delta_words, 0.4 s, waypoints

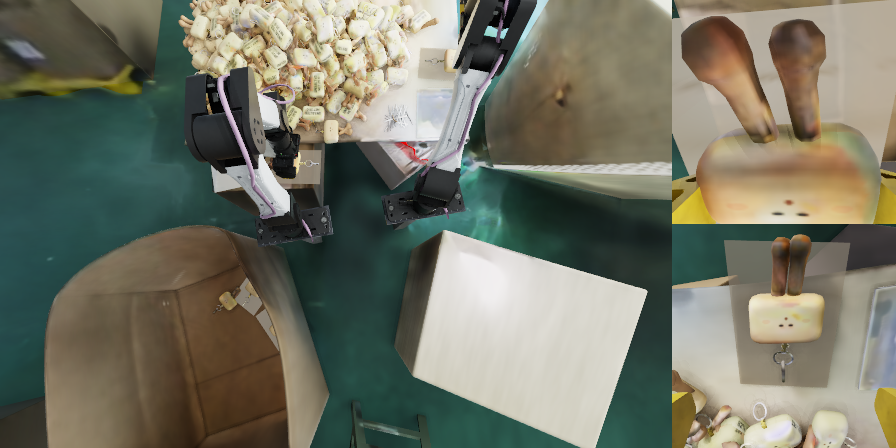R 320 733 654, 0 100 5, -8 5 -100, 94. L -202 800 302, -3 100 -5, 8 5 100, 69. Camera 866, -8 99 13, 100 8 0

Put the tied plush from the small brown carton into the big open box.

R right 0 tipaway 0 open 1 L left 83 up 114 near 43 tipnear 2 ccw 3 tipleft 2 close 14
